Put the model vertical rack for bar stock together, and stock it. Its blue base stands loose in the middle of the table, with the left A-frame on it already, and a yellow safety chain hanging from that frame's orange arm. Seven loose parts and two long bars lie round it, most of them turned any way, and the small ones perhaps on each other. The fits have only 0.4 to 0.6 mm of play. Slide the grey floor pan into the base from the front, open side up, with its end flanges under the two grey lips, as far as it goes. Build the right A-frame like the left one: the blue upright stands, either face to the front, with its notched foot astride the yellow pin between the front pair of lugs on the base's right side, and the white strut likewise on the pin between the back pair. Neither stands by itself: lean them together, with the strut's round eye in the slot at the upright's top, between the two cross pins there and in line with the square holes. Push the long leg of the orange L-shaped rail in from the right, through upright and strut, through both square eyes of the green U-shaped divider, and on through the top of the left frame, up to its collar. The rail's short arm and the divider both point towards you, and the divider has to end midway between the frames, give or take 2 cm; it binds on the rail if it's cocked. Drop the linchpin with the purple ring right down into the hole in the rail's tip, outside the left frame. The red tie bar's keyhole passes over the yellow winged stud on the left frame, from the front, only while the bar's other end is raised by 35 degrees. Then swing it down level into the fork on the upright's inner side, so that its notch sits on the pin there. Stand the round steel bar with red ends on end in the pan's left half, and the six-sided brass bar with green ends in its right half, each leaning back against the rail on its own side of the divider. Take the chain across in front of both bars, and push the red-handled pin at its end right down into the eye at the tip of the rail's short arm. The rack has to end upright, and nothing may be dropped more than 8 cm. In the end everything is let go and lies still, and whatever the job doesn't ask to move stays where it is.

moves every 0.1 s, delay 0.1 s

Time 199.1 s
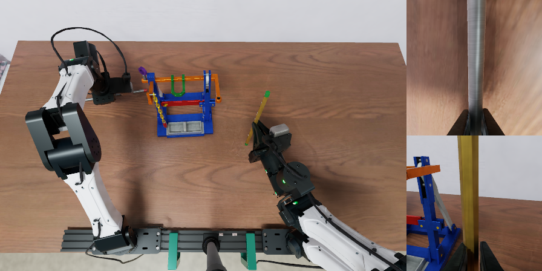C571 R539653314468506595595506531011 L418694355492597524523525406009

L489459501519476513491
L490456502521476513491
L491454500522477511491
L491454499522477510491
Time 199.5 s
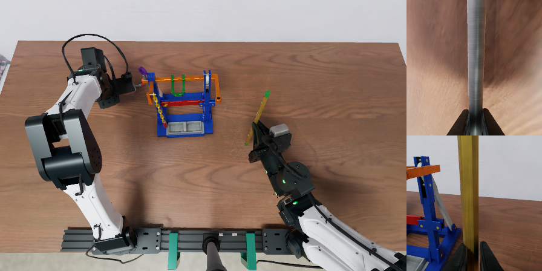C571 R539653314468506595595506531011 L418692354476591535540542419010

L490454497523477509491
L491454497524477509491
L492454495524477508491
L492454494525477507491
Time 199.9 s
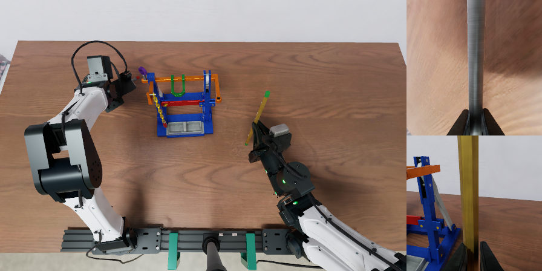C571 R539653314468506595595506531011 L417688353465583543550556434010

L492453492526478506491
L492452491526478505491
L492452489527478504491
L493451488528479504491
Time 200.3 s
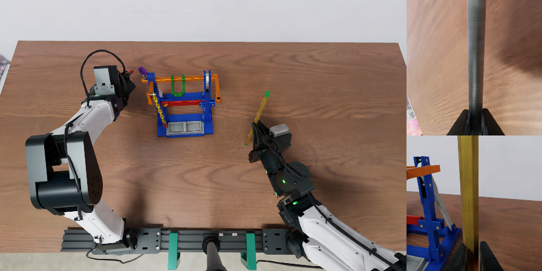C571 R539653314468506595595506531011 L418683349452571551560569459010

L495452486528479503491
L496452484528480503491
L497452482529480502491
L497453480529480501491
